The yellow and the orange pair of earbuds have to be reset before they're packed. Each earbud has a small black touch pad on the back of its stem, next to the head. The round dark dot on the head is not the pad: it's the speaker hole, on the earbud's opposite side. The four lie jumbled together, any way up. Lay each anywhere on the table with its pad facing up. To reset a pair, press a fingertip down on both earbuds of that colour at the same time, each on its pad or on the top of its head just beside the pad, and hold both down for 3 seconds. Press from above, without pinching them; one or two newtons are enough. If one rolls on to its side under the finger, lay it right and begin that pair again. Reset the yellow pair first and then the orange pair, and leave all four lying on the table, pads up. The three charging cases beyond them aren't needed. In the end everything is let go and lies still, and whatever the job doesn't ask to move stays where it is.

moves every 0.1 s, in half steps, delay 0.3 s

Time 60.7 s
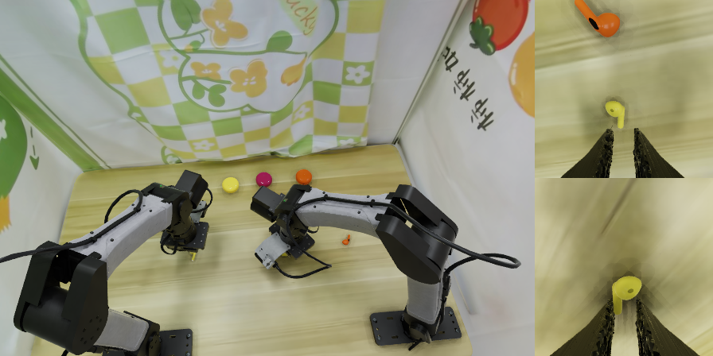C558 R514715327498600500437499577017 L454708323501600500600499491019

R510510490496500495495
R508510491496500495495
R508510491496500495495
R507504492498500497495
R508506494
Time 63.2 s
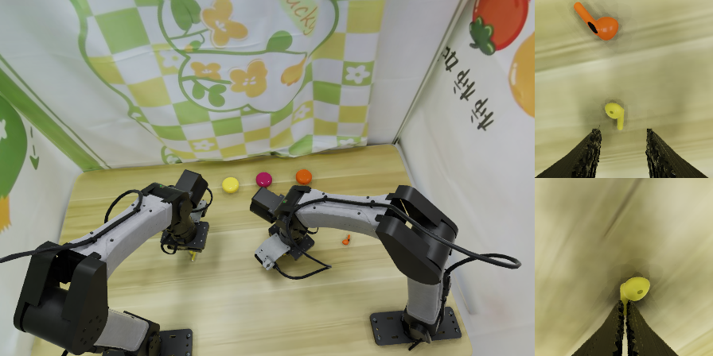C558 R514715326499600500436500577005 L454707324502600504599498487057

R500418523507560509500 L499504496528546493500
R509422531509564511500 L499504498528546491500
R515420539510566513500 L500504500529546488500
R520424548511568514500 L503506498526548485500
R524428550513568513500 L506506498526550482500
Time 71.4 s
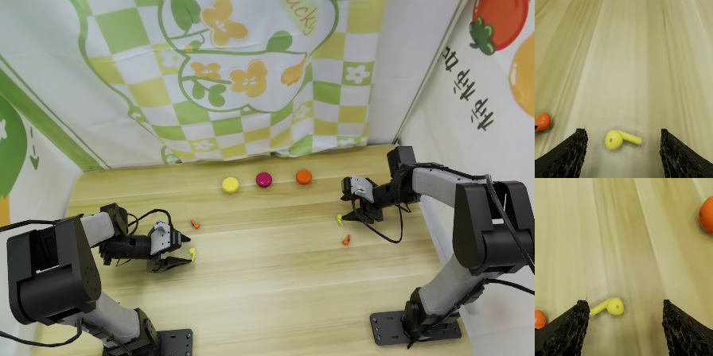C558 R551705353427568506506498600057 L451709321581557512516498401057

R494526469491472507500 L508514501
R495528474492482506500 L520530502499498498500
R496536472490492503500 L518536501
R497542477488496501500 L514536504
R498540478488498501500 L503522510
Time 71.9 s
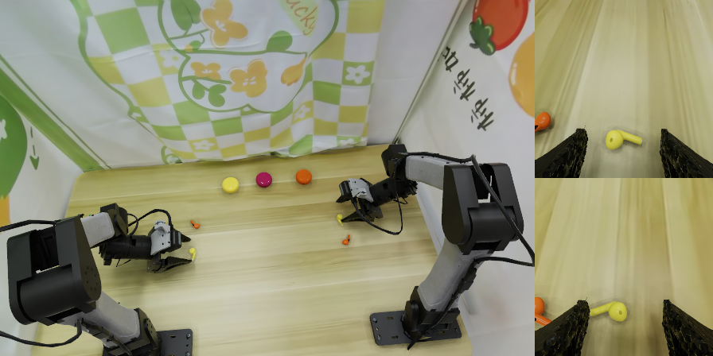C558 R550708351425566492487497599057 L452711321581557512516498401057

R498536478488498501500 L501510512
R498532478490498500500 L503502508
R498530478488498501500 L504500505
R498536478488500501500 L506506501499500498500
R499542476486500501500 L506512498
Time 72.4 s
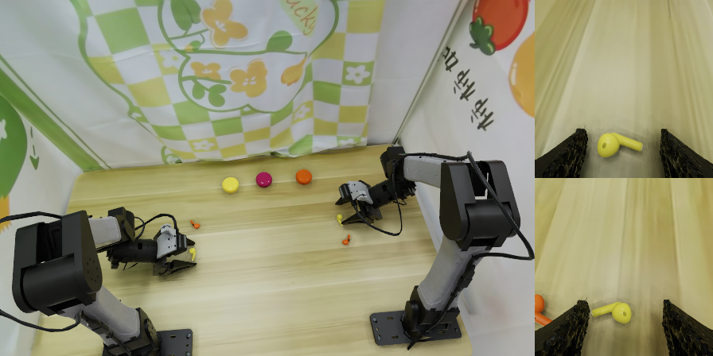C558 R550709350425565490485498599057 L453715321581557513517497402057

R498536478487500500495 L506512498498500497495
R499524483490500500495 L503508498498500497495
R499520486493500501494 L503508495497502500494
R499518486493500501494 L502508493496502501494
R499518486493500501494 L502508493496502501494
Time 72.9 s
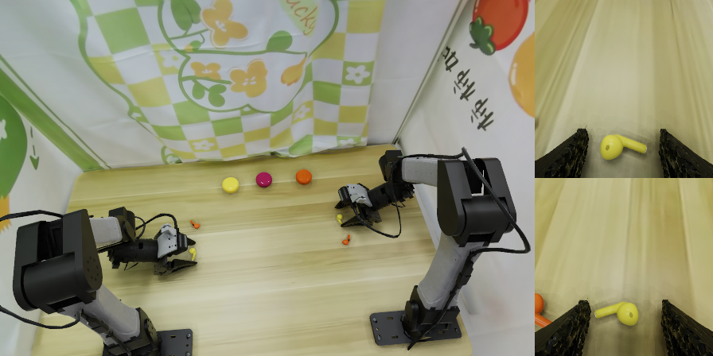C558 R550712349425565488485500599053 L453716322582556514518498402053

R499518486493500501494 L502508493496502501494
R499516486493500501494 L501508492496502501494
R500510490496500501494 L499508493495502504494
R501508492497500500494 L499508493495502504494
R502508493498500497494 L499508493497502505494
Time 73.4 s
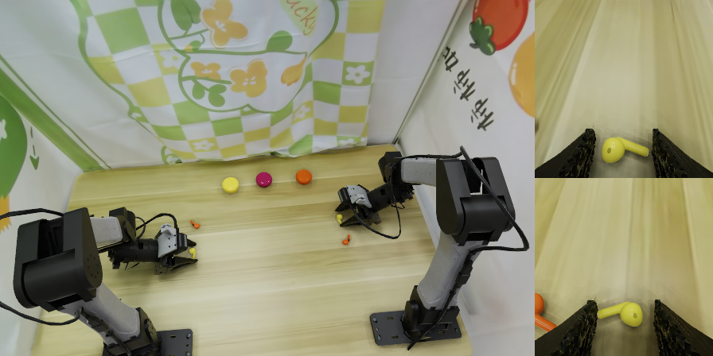C558 R550714348424564487485502599042 L454716322583555514518498402043

R502508493498500497494 L498508491497502505494
R503508495496500495494 L497506492495502504494
R503506495496498495494 L498506494497500502494
R503506495496498495494 L498506494497500502494
R503506495496498495495 L498506494497500502495
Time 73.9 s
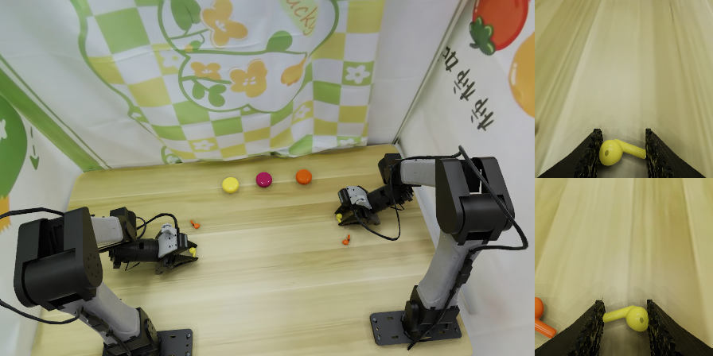C558 R549714348423563488485501599033 L454716322583555514518498402033

R503506495496500495495 L497506492495500504495
R505502496500502480507 L496500495495498519507
R505496496504504463500 L493496498494494535500
R507494499506508449500 L490494497493492549500
R508492501510510441500 L488492501491488553500
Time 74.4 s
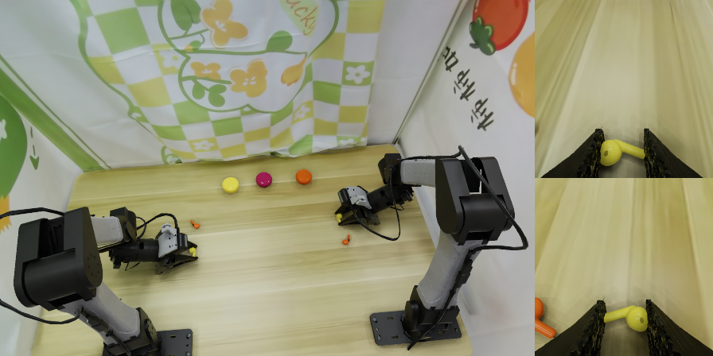C558 R549714348423563488486501599032 L454716322582555513518498402033

R512490509510514441500 L487490510491484550500
R516488513511516443500 L487486513491482550500
R515484516513518442500 L486480514490480549500
R516478518513518442500 L483474514490480549500
R516466523513518442500 L485464520490480549500
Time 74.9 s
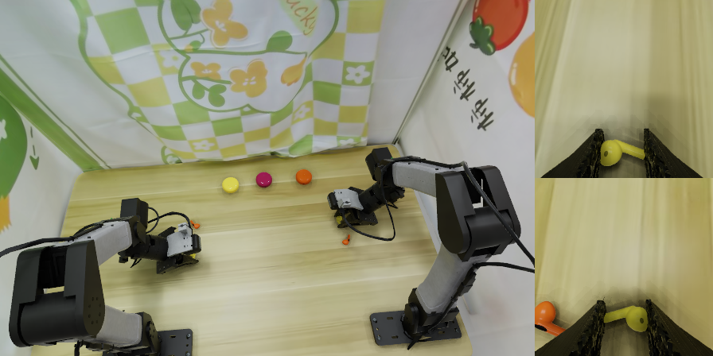C558 R548714346446584489487504599032 L454716320559580509518498402033

R517456525513520442500 L490452526493480549500
R512452531514520443500 L498450537496480547500
R501452537514520446500 L505456545497480545500
R498464537513518449500 L502472539493480543500
R501480530510520449500 L502482532493480543500
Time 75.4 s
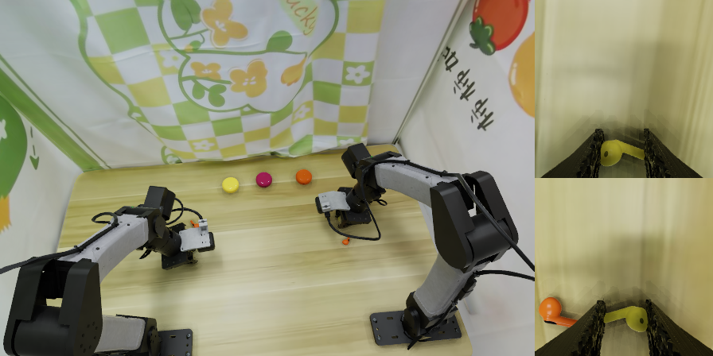C558 R550713346481598493493505600032 L452713320526597502523496403033

R506486521508520448500 L500484526493480543500
R505482519509518450500 L501482524495480542500
R505480519510518449500 L500484520494482541500
R507478515510516449500 L498484517494482541500
R507478512510516454500 L499486511492482539500
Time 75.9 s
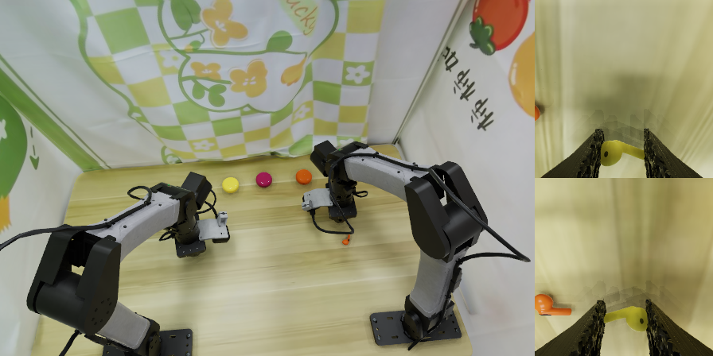C558 R549713349515599494500506600032 L452713323492599493530496405033

R507476509509514457500 L500484510492484535500
R507478509509512473500 L501486507496486521500
R505480509510508484500 L502488506502488509500
R501482507509506493500 L504490505504492499500
R496486511509504498500 L508496507503494495500
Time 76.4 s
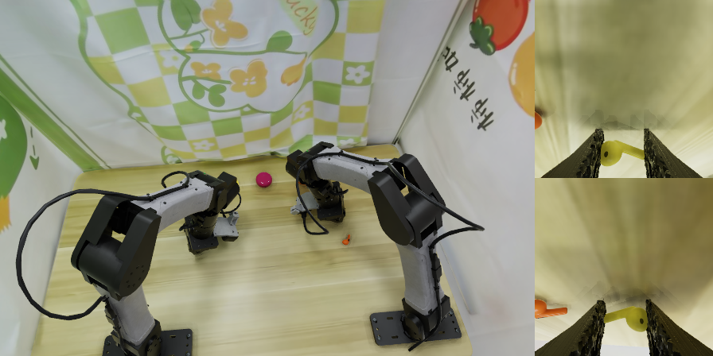C558 R550715350543590493506504600032 L451715325466593485536498407033

R492492509507502499500 L512500506502496493500
R492494509507502502500 L512504506502496493500
R490494510507502502500 L512504506502496493500
R490498510507502502500 L512506506504496492500
R489496509507502502514 L515504506503496490514
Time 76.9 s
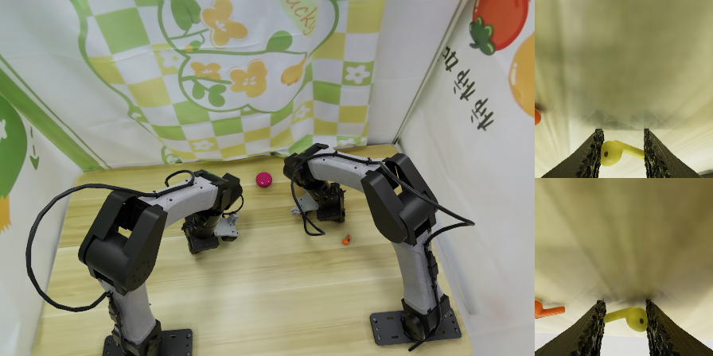C558 R551715350547588494508503600032 L450715325463592484537499407033

R489496509507502502514 L516502508504496489513
R489496509508502504509 L517502509504496489508
R489498511508502504500 L517500509504496489500
R489498511508502504500 L516500510504496489500
R489498511507502505500 L516500508504496489500
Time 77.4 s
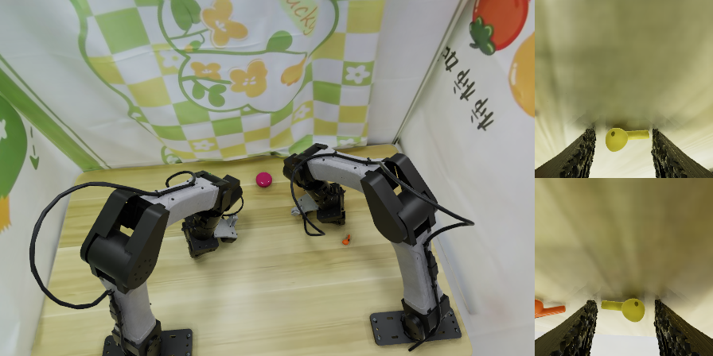C558 R552715350547588493508503600045 L450715324462591484537499407045

R490498510507500505500 L513500507504496492500
R490498510505500503500 L512498506504496492500
R490478510505500503500 L509478505502496493500
R492460509 L509460505502498493500
R492444506507500515495 L504432505509498485495
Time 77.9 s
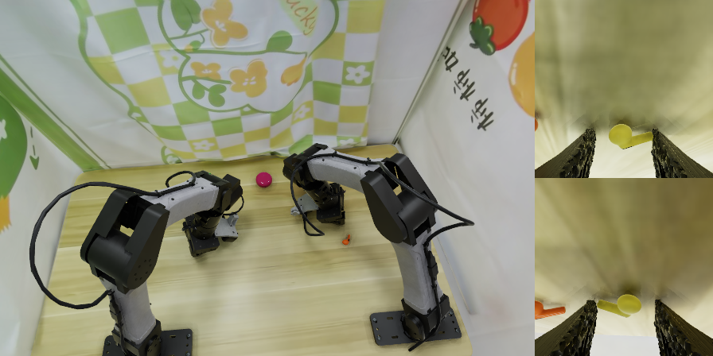C558 R551715350547588494509502600045 L450716325463592485538500407045

R498434501507500525495 L492406503515500480495
R514432499505498526494 L473422498516502482494
R526436497505498526494 L461456492512504486494
R534454498502498522494 L458492482501506492494
R530470497498498517494 L466508486499508493494
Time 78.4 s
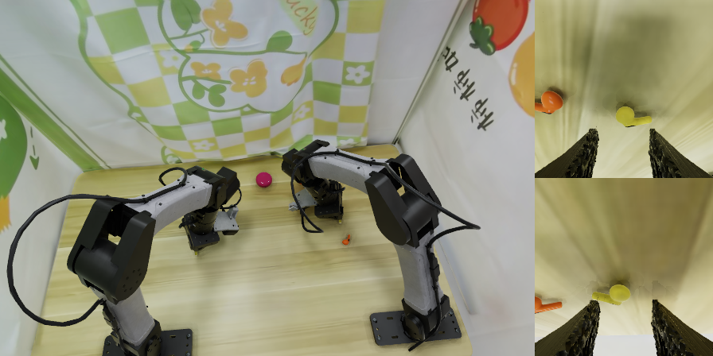C558 R549709353541591500509497600040 L452706328474596494541505409040

R522476496497496515494 L477504500507508492494
R515484496499494518494 L488496507509508493494
R513488494502496522494 L496492508508508494494
R512492496503496526494 L498492507505508496494
R510494500505496526494 L498494504503506498494
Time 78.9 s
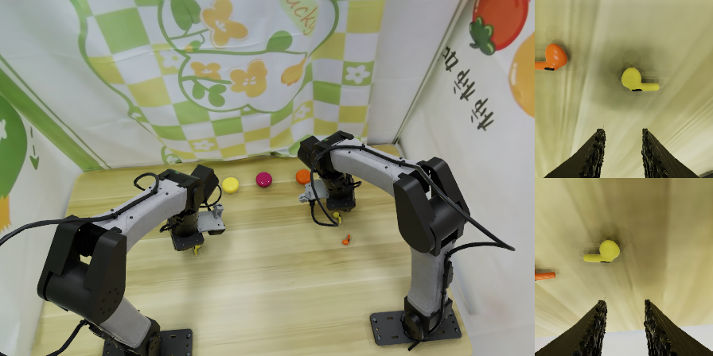C558 R555705354535594501510496599029 L445707325477597493542504409029

R504494502504496525494 L497494502504506499494
R498490501503496520494 L497492502504504499494
R496486501502496516494 L496494501503504500494
R496484498503496513494 L496494501503502500494
R499482496501496512494 L496498501501502502494
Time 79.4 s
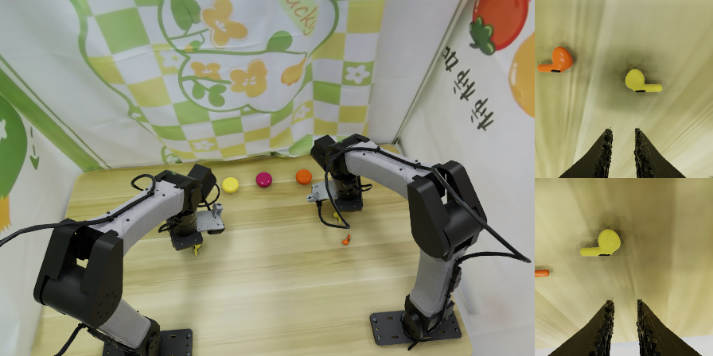C558 R558707354526596502510495599018 L445707325479598495540504408018

R501482494501498512495 L497500500500500503495
R500484497502498509495 L498500501500500503495
R499490496501498504495 L498500501500500500495
R499500496498498501495
R500504497
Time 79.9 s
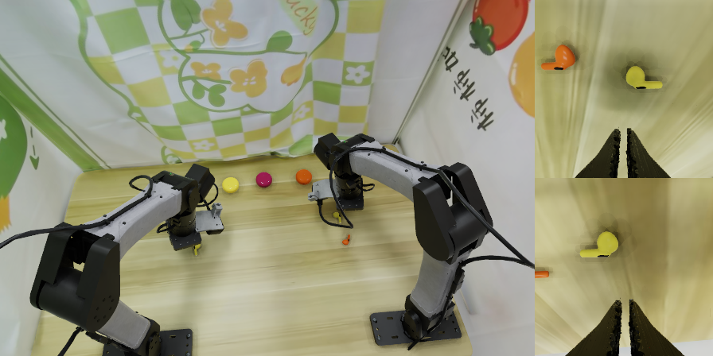C558 R557705354521598504509494599005 L445706326479598496539505408005

hold
hold
R500502500500502500507
R490504497500488497500
R482506496502474496500
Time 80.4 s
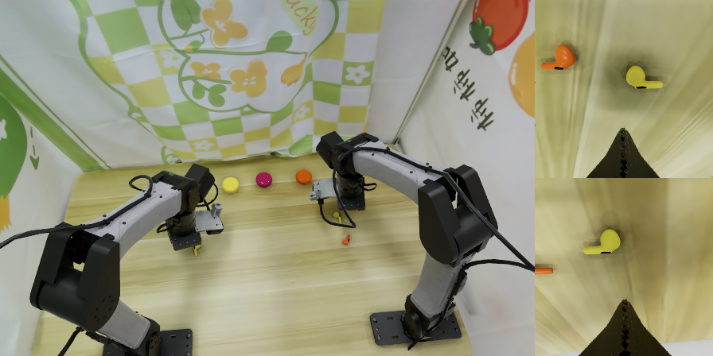C558 R557705354520598503508495600000 L445706326479598496539505408000

R461514492502462496500 L518504504500514503500
R444516490505458496500 L536510507502526506500
R453512496506468498500 L536510507501524504500
R470514501508468497500 L537518509502530506500
R485516504506468495500 L531526511502530509500
R491514507506470495500 L526526510502528509500
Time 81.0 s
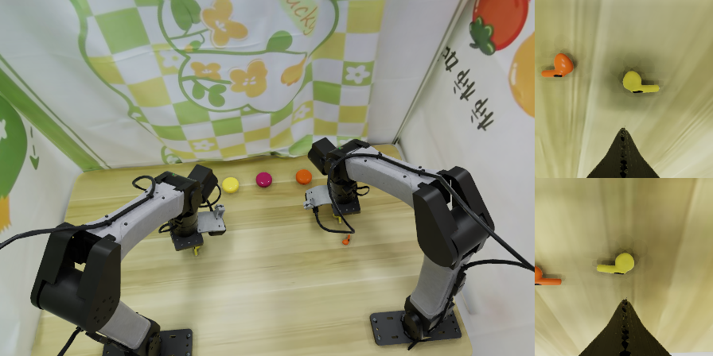C558 R550707351519598507490495599000 L449706326479598499531505405000

R490508510506478495500 L518528506501520507500
R494506512508486497500 L502526503501510507500
R499510508506492495500 L497528500496506508500
R501514504504494492500 L496530495493504508500
R501510504504496492500 L496526495493504508500
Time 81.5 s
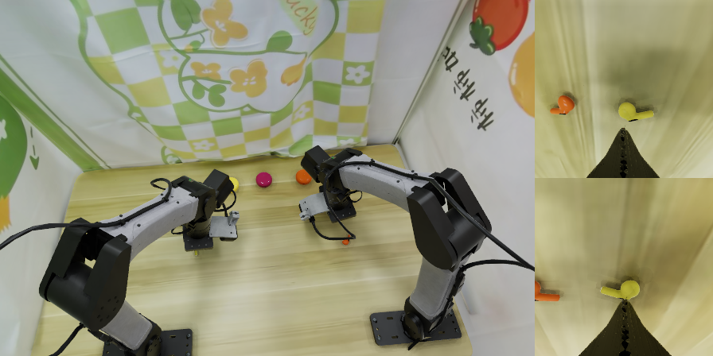C558 R548710351517598509477495597000 L453709327478598504519508402000

R501506504502496493500 L496520495495504507500
R501506504502496493500 L496514495496502508500
R502506503502496493500 L496514495498502507500
R502506503502496493500 L496514495495502507500
R501506504502498493500 L498514494495502507500
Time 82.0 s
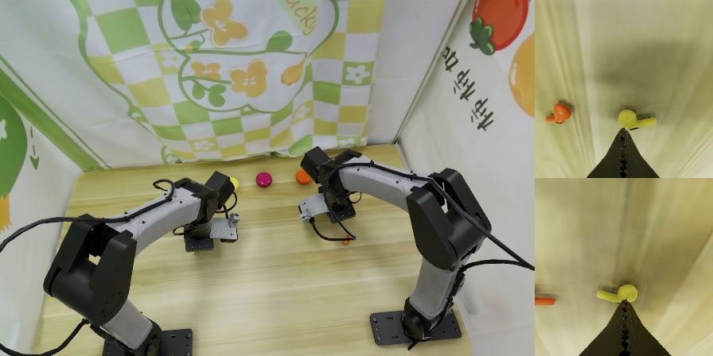C558 R548711351517598510476494597000 L453711327478597503518507402000

R501510502501498492500 L498512494497502505500
R503512500499498493500 L499508496
R503512500 L499506496498500504500
R503510500 L499506498
R503510500 L499506498
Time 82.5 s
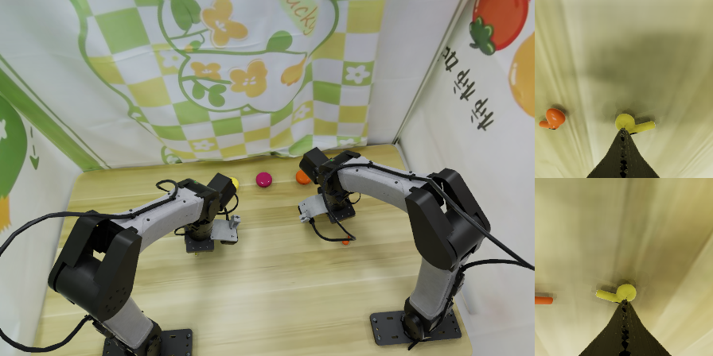C558 R548711351519597511474494596000 L452712327475597501516506401000

R503512498
R503512498496500495500 L500502500
R505512496 L499504498497500500500
R503512498 L499504498
R503510498 L499504498
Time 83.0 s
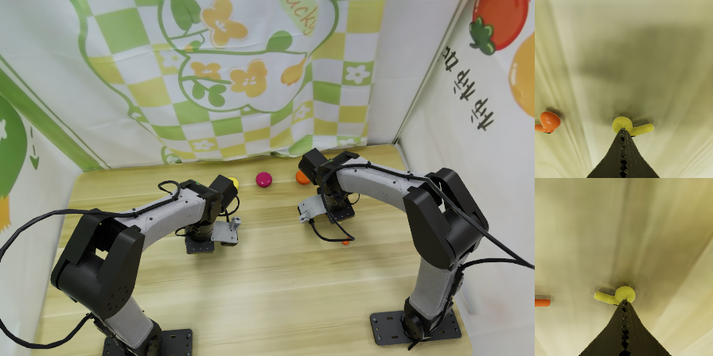C558 R548712351520597512474494596000 L452713326474597501516505401000

R503508498 L500504497
R502508499 L499506496
R503508498496500498500 L499506496496498501500
R502510496 L499508496
R502512496 L499510496
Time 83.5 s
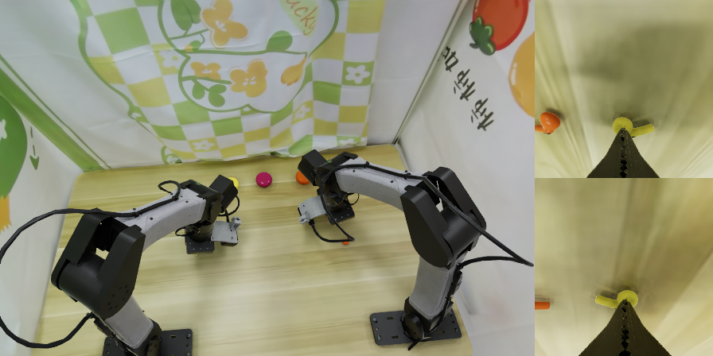C558 R548713351521597511474495596000 L452713326474596501516505401000

R502514496495502497500 L501510494
R503516495495502497500 L499512493493498501500
R503516495493502498500 L499512493493498501500
R503516495493502498500 L499512493493498501500
R503516495493502498500 L501512492493498501500
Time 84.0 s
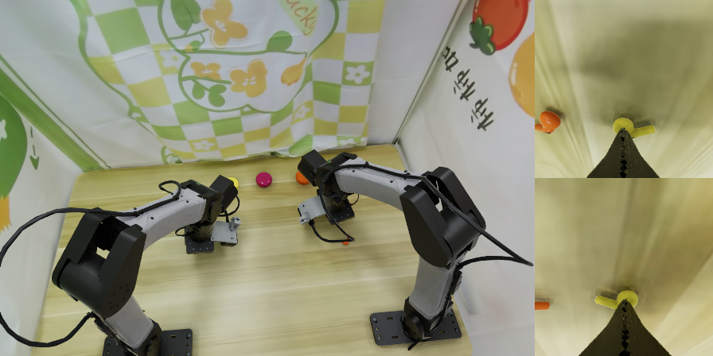C558 R548713351522597511473495596000 L452713327472596501515505401000

R503516495493502498500 L501512492493498501500
R503516495493502498500 L501512492493498501500
R503516495493502498500 L500512490493498501500
R503516495493502498500 L500512490493498501500
R503516495493502498500 L500512490493498501500
R503516495493502498500 L500512490493498501500
R503516495493502498500 L501512489492498499500
R503516495493502498500 L501512489493498498500
R503516495493502498500 L500512490494498499500
R503516495493502498500 L500512490493498501500
R503516495493502498500 L500512490493498501500
R503516495493502498500 L500512490492498499500
R503516495493502498500 L501512489493498498500
R503516495492502499500 L500512490493498501500
R503516495492502499500 L501512489493498501500
R503516495493502498500 L500512490493498501500
R502516493494502499500 L500512490493498498500
R503516495494502499500 L500512490492498499500
R503516495494502499500 L501512489492498499500
R503516495493502501500 L501512489494498499500
R503516495493502501500 L501512489494498499500
R503516495493502501500 L500512490493498501500
R502516493493502498500 L500512490492498499500
R502516493493502498500 L500512490493498498500
R503516495494502499500 L501512489492498499500
R503516495494502499500 L501512489493498501500
R503516495493502501500 L501512489494498499500
R503516495494502499500 L500512490492498499500
R503516495493502501500 L500512490492498499500
R502516493494502499500 L500512490493498501500
R503516495494502499500 L501512489494498499500
R502516493494502499500 L501512489494498499500
R503516495493502501500 L500512490492498499500
R503516495493502501500 L500512490492498499500
R503516495493502501500 L500512490492498499500
R502516493494502499500 L501512489494498499500
R502516493493502498500 L501512489494498499500
R499510496496502501500 L504506492
R496502495 L508500494498498497500
R496498495 L508494494
R496492495 L508490494
R496482495 L508480494
R496472495 L508468494
R496456495497518502500 L507458492496482495500
R496442495497536502500 L508448494498466491500
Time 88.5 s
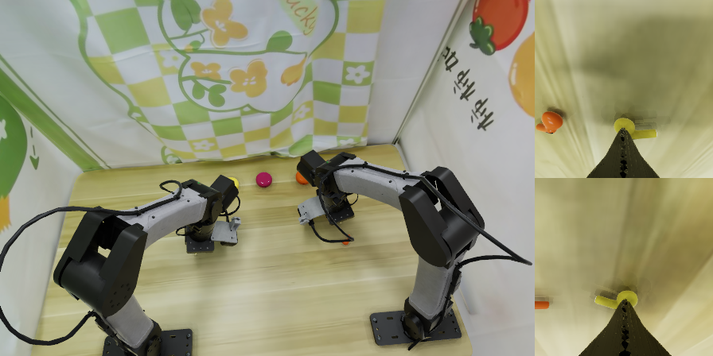C558 R548713351522597511473495596000 L451713327471596501515506401000

R502434483500550503500 L504442499500452490500
R512436467497558502500 L500440500499444488500
R532450437494562499500 L480446520499438488500
R538452419494564502500 L466454537497436490500
R539456411499564506500 L464474536497438490500
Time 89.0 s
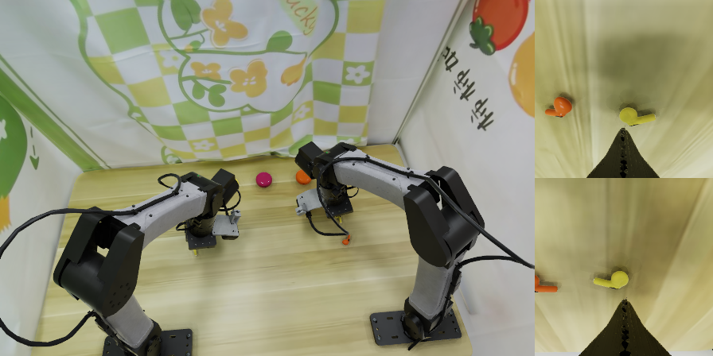C558 R548706351524597508488495599000 L453708328474596498530506405000

R541468407499560506500 L473490524495446491500
R532478421497552505500 L488496507494458492500
R523488436497548505500 L498498504495460491500
R518494445497546505500 L502500503498460491500
R518494448497542505500 L503502500500460490500
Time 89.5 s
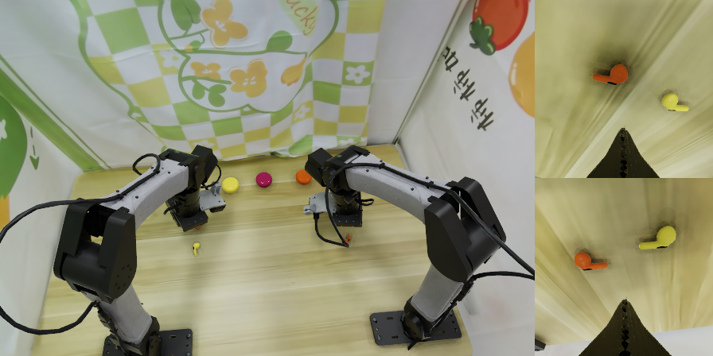C558 R556701339527596500520494598000 L446705336480597491560505420000

R512492457498536507500 L506500501501466492500
R507494467499534506500 L507496502501476492500
R505498473499532506500 L507496502501482494500
R504500476499532506500 L507496502501488494500
R502504480501530507500 L507496502501490494500
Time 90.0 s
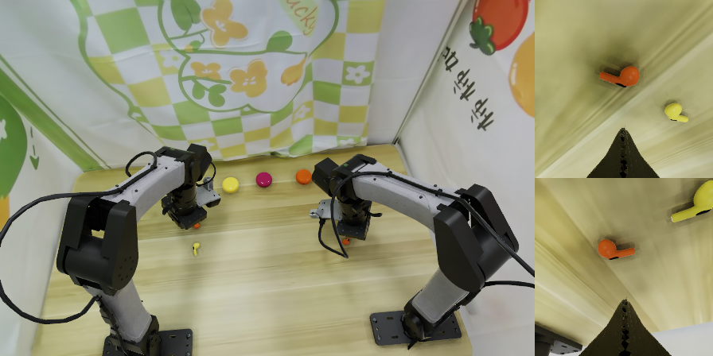C558 R559703332527596495538494592000 L446706336483598488573504431000

R500506484501530507500 L505494503501490494500
R499504488502528509500 L505494503501492494500
R498498494502522509500 L504494505500494497500
R496496495501518507500 L502494503
R496494495501514507500 L501496502
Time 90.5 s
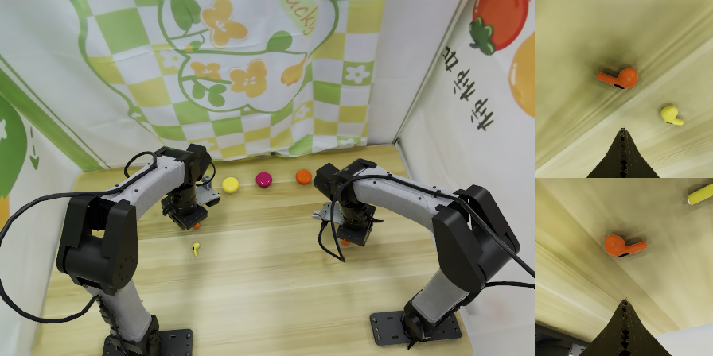C558 R560705330527596491549494587000 L446706336485598487576503435000

R496494495501512507500
R498494494501512507500 L499498496
R499494496501508507500 L499498496
R498492497501506504500 L499500496
R499492498
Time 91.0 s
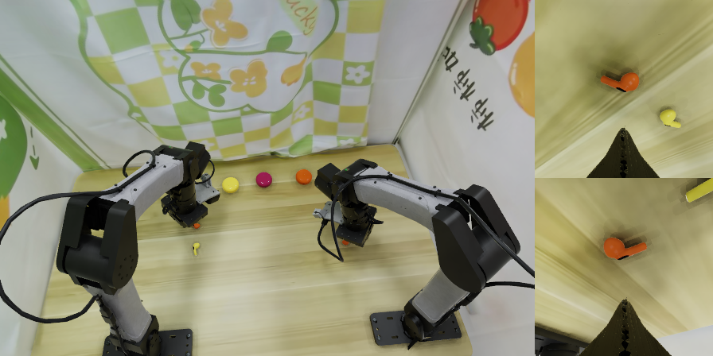C558 R560706329525596490553495585000 L447706337487598488577502436000

R499496498
hold
hold
hold
hold
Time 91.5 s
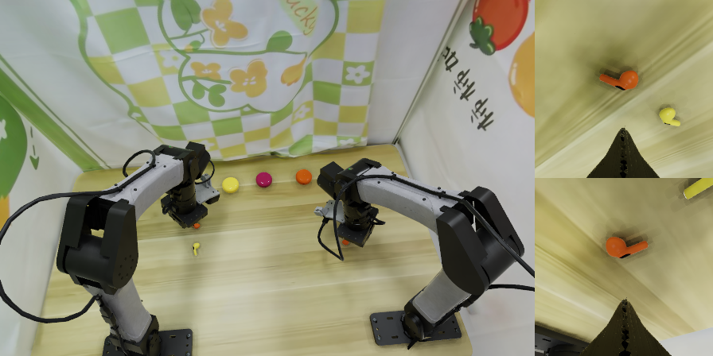C558 R559705329523597490556496583000 L447706336487598487577502436000

R483504508497498500500 L511504511
R464508516496500498500 L524510524496502501500
R467508516 L521510524
R462516517493500495500 L525516519
R466522512491500495500 L520516510497500500500
R469520512492500496500 L519514511
R479520506495500497500 L513514507
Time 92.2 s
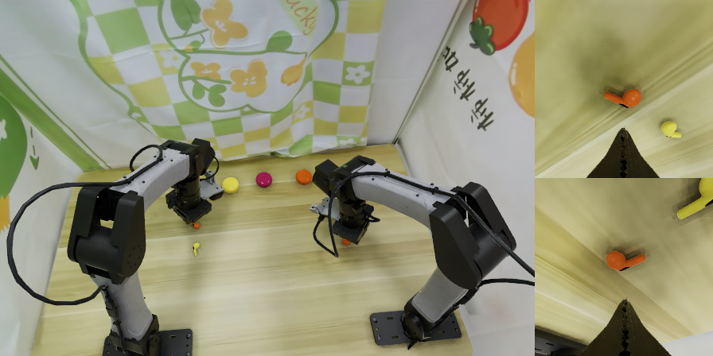C558 R556706331523597489556496582000 L449708340486598485577501436000

R488518501 L510512503
R490520500495498497500 L508514501499500498500
R492526499493498495500 L507518499497500500500
R492524499493498495500 L507516499
R490520500495498497500 L508510501
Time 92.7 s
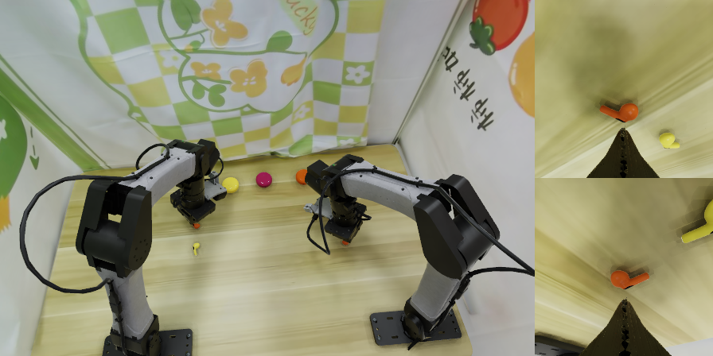C558 R554708332524596487557497582000 L450710341485597483577501436000

R491514502 L508504504
R490514503 L508504504
R490514503 L508504504
R490514503 L508504504
R492512503 L508506504
R494508505499498498500 L505508503
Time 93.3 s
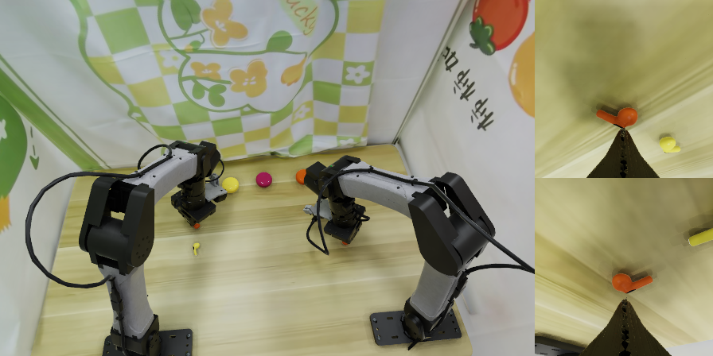C558 R554710332525595485557498582000 L450711340485597481577500436000

R495504507 L504508502500500500500
R497504502 L500508500
L499508498
R500504500 L499508498
R502504499499500498500 L499506498
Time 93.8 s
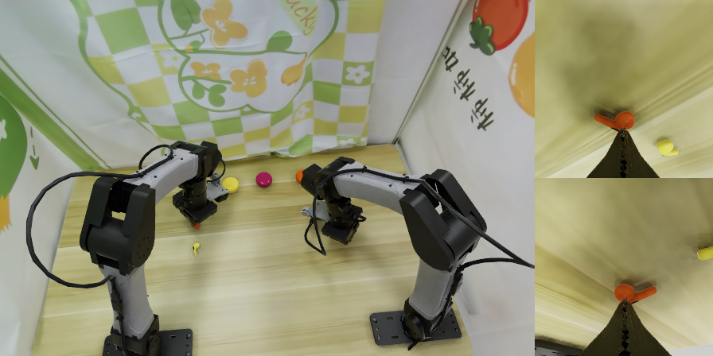C558 R553712332527595483556499582000 L451712341485597482577500436000

R502504499 L499506498497500500500
R503504498 L499508498
R503504498496500498500 L499508498
R503504498 L499504498
R503504498 L497502500
